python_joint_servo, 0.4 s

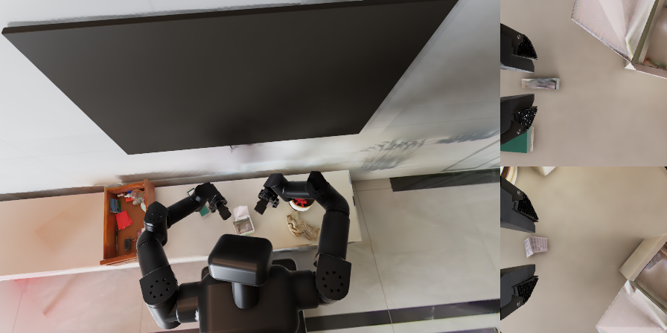R joints -84 -24 133 -79 -5 5 39, 422 -143 76, -1 3 -100, 62 79 2, 44. L joints -62 27 -101 -67 -26 -8 -56, 428 138 51, 0 1 -100, -51 86 0, 30. Camera 50 -22 1456, 40 -3 -92, -10 -100 -1
right.servo_j([-1.467, -0.419, 2.326, -1.384, -0.080, 0.085, 0.687])
right.gripper.move(0.044)
left.servo_j([-1.078, 0.473, -1.768, -1.171, -0.463, -0.132, -0.981])
left.gripper.move(0.030)

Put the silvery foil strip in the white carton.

right.servo_j([-1.434, -0.376, 2.354, -1.214, -0.009, -0.088, 0.664])
